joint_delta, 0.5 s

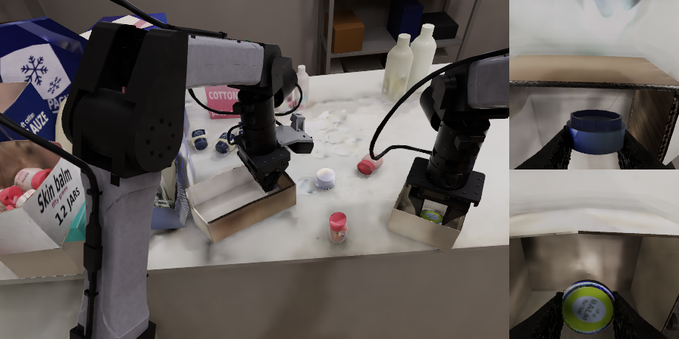R joints 7 108 74 -58 0 28, 327 -189 51, -3 -1 -100, -36 -93 2, 38. L joints -18 121 94 -65 0 33, 375 108 58, -3 0 -100, -79 -61 2, 35. Camera -89 0 549, 70 19 -69, 17 -98 -9

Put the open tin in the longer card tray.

R489529477569494488489 L500509465558500500489
